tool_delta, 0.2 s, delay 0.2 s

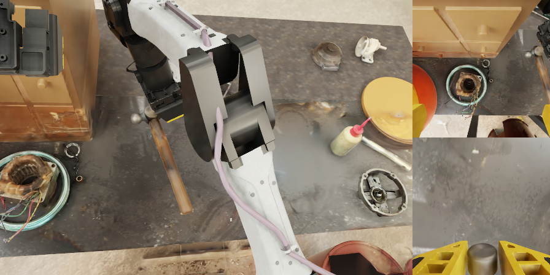R 15 611 396, 32 94 -14, 36 -26 -90, 24. L -185 322 263, -5 88 47, 100 0 10, 94. Camera 702, 13 87 48, 99 -14 0

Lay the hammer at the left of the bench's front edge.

R486486555488496528476 L500500500
